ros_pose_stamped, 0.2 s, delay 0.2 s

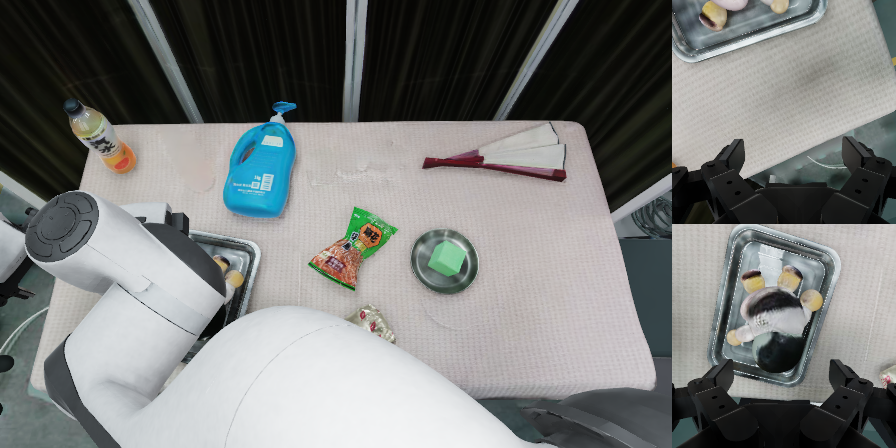R 312 229 172, 2 -1 -100, 12 -99 1, 85. L 349 464 169, 0 0 -100, -92 40 0, 85. Camera 181 -10 849, 36 1 -93, 4 -100 1
right_pose: {position: {x: 0.3116, y: 0.2289, z: 0.1720}, orientation: {x: 0.998, y: 0.059, z: 0.009, w: 0.005}}
right_gripper: {position: 0.0848}
left_pose: {position: {x: 0.3487, y: 0.4638, z: 0.1694}, orientation: {x: -0.548, y: 0.836, z: 0.000, w: 0.000}}
left_gripper: {position: 0.0847}

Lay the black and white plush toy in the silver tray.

right_pose: {position: {x: 0.3096, y: 0.2324, z: 0.1740}, orientation: {x: 0.998, y: 0.056, z: -0.001, w: 0.000}}
right_gripper: {position: 0.0850}
left_pose: {position: {x: 0.3486, y: 0.4637, z: 0.1695}, orientation: {x: -0.548, y: 0.837, z: 0.000, w: 0.001}}
left_gripper: {position: 0.0849}
